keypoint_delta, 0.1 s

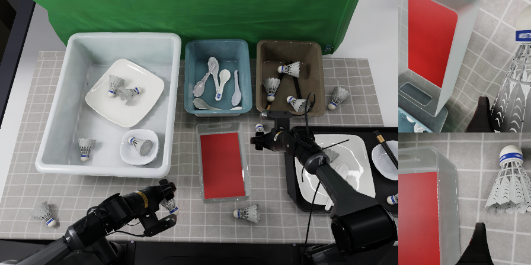R 172 929 355, -20 91 35, 98 20 3, 57. L -139 867 182, 32 87 38, -84 44 -31, 60. Camera 1016, -4 92 39, 100 4 0

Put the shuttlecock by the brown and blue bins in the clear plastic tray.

R499518515482500495525507492 L504483501515494511506492502
